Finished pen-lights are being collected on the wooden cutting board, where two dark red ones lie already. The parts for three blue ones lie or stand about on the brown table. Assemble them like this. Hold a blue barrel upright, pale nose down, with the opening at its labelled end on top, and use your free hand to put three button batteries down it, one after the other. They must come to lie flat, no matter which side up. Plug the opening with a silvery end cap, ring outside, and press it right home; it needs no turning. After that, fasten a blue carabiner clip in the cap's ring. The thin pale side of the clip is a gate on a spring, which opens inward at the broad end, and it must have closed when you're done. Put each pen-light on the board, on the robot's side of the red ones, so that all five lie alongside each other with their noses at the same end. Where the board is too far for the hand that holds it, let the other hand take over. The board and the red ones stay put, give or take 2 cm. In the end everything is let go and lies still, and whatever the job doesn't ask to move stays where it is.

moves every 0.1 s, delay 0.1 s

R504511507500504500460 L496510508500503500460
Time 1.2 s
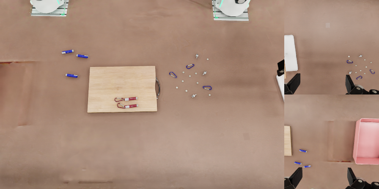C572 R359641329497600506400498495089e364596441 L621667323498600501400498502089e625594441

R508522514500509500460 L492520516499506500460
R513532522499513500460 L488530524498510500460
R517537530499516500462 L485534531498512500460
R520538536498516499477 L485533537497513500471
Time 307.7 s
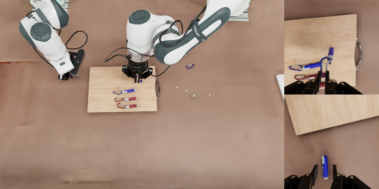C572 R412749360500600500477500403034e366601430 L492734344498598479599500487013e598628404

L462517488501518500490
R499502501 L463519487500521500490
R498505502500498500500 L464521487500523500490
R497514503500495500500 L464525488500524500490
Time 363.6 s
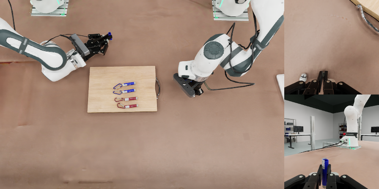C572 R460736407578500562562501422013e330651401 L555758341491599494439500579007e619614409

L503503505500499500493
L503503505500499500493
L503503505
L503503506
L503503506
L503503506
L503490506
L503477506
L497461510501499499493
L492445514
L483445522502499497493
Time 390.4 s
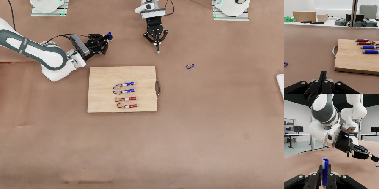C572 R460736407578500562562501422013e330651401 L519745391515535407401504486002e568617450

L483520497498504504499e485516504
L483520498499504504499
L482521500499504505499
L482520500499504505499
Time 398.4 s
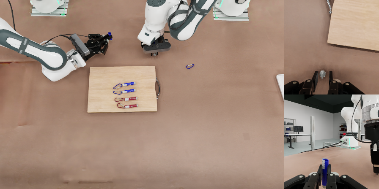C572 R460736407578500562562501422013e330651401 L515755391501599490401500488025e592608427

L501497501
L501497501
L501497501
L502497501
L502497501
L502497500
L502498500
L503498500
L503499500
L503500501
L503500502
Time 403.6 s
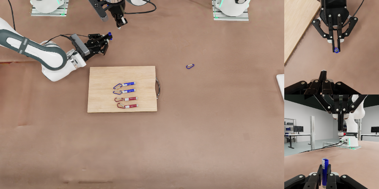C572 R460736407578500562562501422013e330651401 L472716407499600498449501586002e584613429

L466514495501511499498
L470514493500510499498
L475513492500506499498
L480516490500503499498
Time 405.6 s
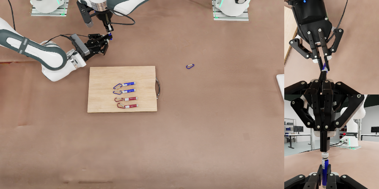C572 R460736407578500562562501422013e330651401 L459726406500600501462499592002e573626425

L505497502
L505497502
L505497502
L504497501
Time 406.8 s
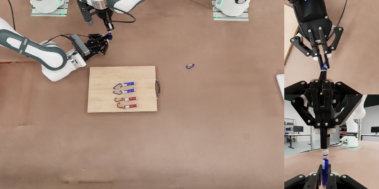C572 R460736407578500562562501422013e330651401 L460725407501600500461500592002e573625425

hold
hold
hold
L498500501
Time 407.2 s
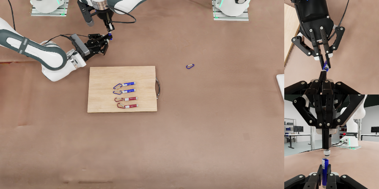C572 R460736407578500562562501422013e330651401 L461725407501600500461501592002e573625425

L498500501
L498500501
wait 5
L500502500
L501504501
L501505501
L500506501
L500505500
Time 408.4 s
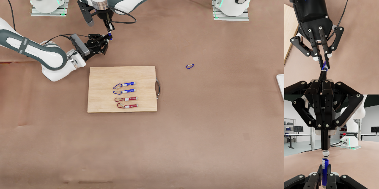C572 R460736407578500562562501422013e330651401 L460725407500600500461500592002e573625425

L499505499
L499506499
L499506499
L497506498
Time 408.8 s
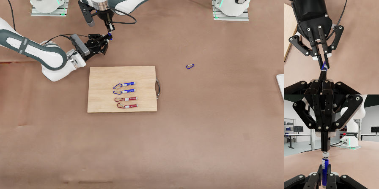C572 R460736407578500562562501422013e330651401 L461726407500600500462500592002e573625425

L496505497
L495504497
L494504497
L494504497
L494504497
L494504497
L494504497
L494504497
L494504497
L494504498
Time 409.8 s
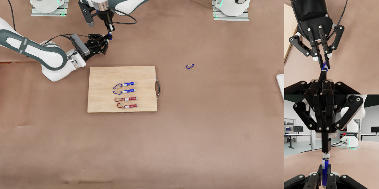C572 R460736407578500562562501422013e330651401 L461727407500600500462500592002e573625425

L495504499
L497503500
L499502500
R502498500
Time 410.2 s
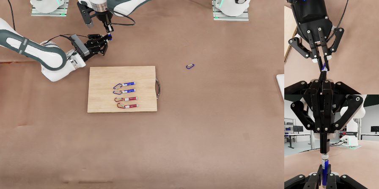C572 R460737407579500562562501421013e330651401 L459727407500600500461500592002e572627425

R502498501
R502498501 L500498499
R502498501 L500498499
R502498501 L500498499
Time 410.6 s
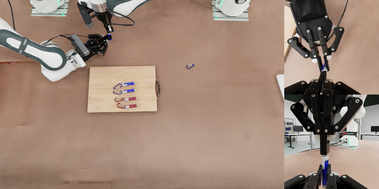C572 R460737407579500562562501421013e330650401 L459728407501600500461500592002e572627425

R502498501
R502498501 L500500499499500503498
R501498501 L501501500498500504498
R501498501 L501503500498500506498
R501498501 L501505500497501508498
R502496502 L502507501497501510498
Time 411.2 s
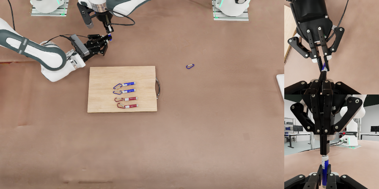C572 R460737407579501562562501421013e330650401 L459728406500600499461500592002e572627425

R503493503 L503508502497501510498
R504490504 L504508503497501508498
R505488504 L505507503498500506498
R505488504 L504505503499500504498
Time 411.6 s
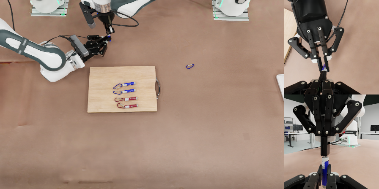C572 R459738406579502562561501421013e330650401 L459730406494600497461501592002e574625424

R505488505 L504505503500500503498
R505488505 L504505503500501503498
R505488505 L504505503500501503498
R505488505 L504505503500501503498
R505488505 L504505503500501503498
R505488505 L504505503500501503498
R505488505 L504505503500501503498
R505489505 L504504503500501503498
R505491505 L504504503500501503498
R505491505 L504504503500501503525
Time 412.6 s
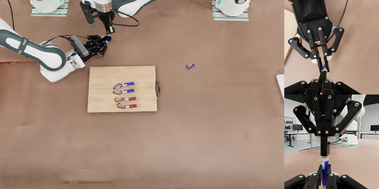C572 R459738406579502562562501421013e330650401 L459730406493600496461501592002e575624424

R505491505 L504504503500501503525
R505491504 L505504503500500503524
R502496502 L508504504500500501510
R498501499 L510503504
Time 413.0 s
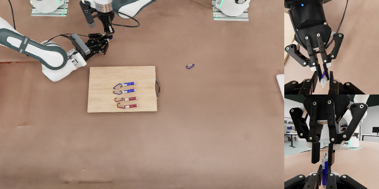C572 R461735408577500563563499423013e330650401 L457730406490599496462500592027e575624424

R496503497 L509500504
R496503496 L508497503
R497501496 L507496503
R498500496 L505495502
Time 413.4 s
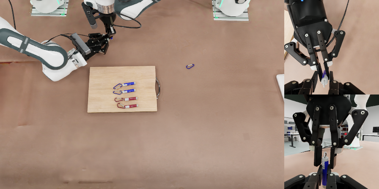C572 R461735408577500563563500423013e330650401 L459732407490599496462500592027e576624424

R499499497 L502495501
R499500499 L500497500
hold
hold
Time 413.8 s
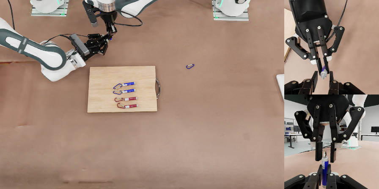C572 R460735407578500562562501422013e330650401 L460731407490599495462501592027e577622425

R501501501 L499489500
R501503500 L499476501
R501503500 L501469499
R501503500 L503466498
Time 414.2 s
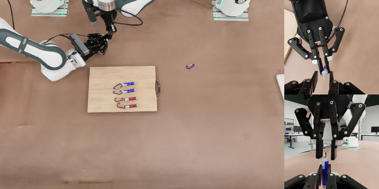C572 R460735407578500562562501422013e330650401 L460728407490599495462501592027e577621425

R502502500 L513475492
R502502500 L521486487
R502502499 L533498482503500499500
R502502499 L541506480504501499500
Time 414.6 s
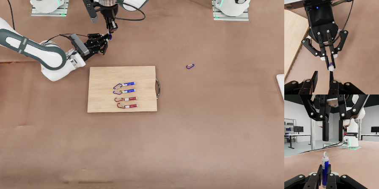C572 R460736408578500562562501422013e329650401 L463721403490599493460503592027e581617425

R502502499 L542508480504501499500
R501502499e497506500 L543509484504501500500
R501502498e497506500 L544508489503501500500
R501502498 L543507493503502500500
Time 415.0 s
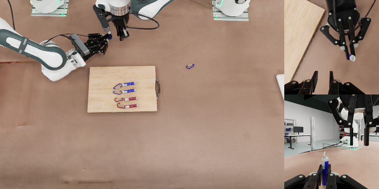C572 R460736408579499562562501421013e329651401 L476724396493600495458502591027e588613424

L544506495
L545506495502501500500
L544505495
L545505495
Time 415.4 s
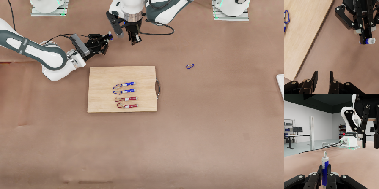C572 R461736407579499561561501421013e329651401 L489728392494600496457501590027e595609425

L544505494502501501500
L543505494
L543505493502501501500
L543504493501501501500
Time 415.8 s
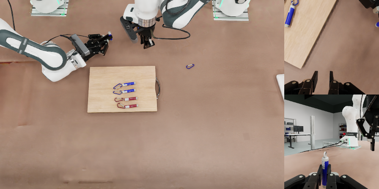C572 R460736407578500562562501422013e329652401 L503732390496600497456501590027e601604427

L541503493501501501500
L541503492501501501500
L541503492501501501500
L540502491
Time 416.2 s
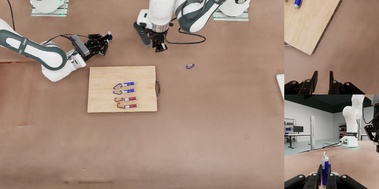C572 R460736407578500562562501422013e329652401 L518736387498600498455501589027e606601430

L540502491500500501500
L540502490
L538502490
L538502489500501502500
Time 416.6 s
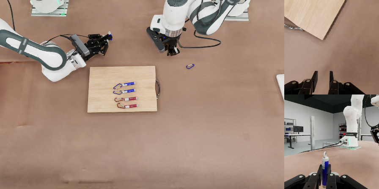C572 R460736407578500562562501422013e329652401 L532740385499600499453500588027e610599433

L539502488
L538502487500501501500
L539503487
L538503486499500501500
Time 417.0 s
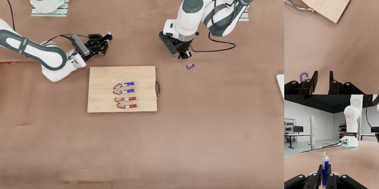C572 R460736407578500562562501422013e329652401 L546743382500600501452499588027e614597435

L538503485
L534505485
L529507486499501502500
L522507487
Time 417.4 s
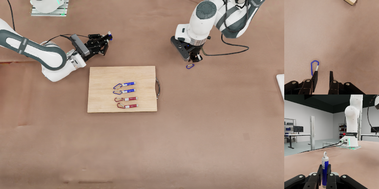C572 R460736407579500562562501422013e329652401 L559747380501600501450499587027e616596436

L516506488
L511505488498503501500
L505503488498503501500
L500504489498503502500
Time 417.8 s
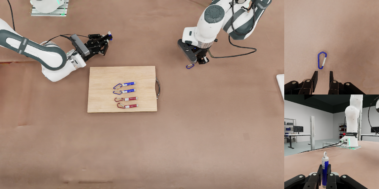C572 R460736407578500562562501422013e329652401 L566750379501600502449499586027e617596435

L495506489498503502500
L493508490499503502500
L492511492499502502500
L489510493500501503500
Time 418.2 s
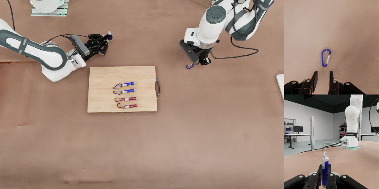C572 R460736407578500562562501422013e329652401 L568751378502600500451501587027e618596435

L487511494500501503500
L487512494500501503500
L487510493500500503500
L487508493500500503500
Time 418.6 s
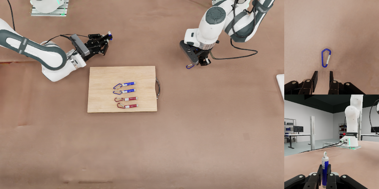C572 R460736407578500562562501422013e329652401 L569752379503600500451501587027e618597433

L487506492500500503500
L488505491
L488504491
L487504491
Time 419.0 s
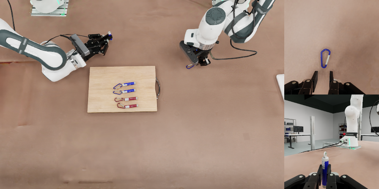C572 R460736407578500562562501422013e329652401 L568753379502600500451501587027e618598432

L488504492
L490503493
L494502495
L497501497
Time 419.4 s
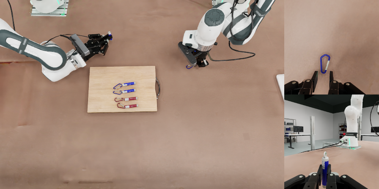C572 R460736407578500562562501422013e329652401 L566754377500600500451500587027e618599430

hold
L502499500
L502498501
L502498501
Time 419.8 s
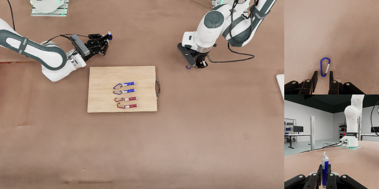C572 R460736407578500562562501422013e329652401 L565755376499600501451499587027e618600428

L502498501
L502498501
L502498501
L502498501
L502498501
L502498501
L502498501
L502498501
L502498501
L502498501
L502498501
L503500501
L503502501
L503504500
L503505500500501500500
L502506499
L501506500
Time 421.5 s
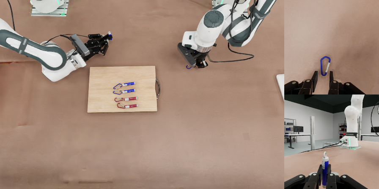C572 R460736407578500562562501422013e329652401 L566755377500600500452500588027e618600429

L500507500
L499507500
L498508500
L497508500
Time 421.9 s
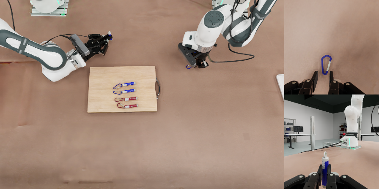C572 R460736407578500562562501422013e329652401 L566755377501600500452501588027e618600428

L496508500
L496509500
L496509500
L496510500
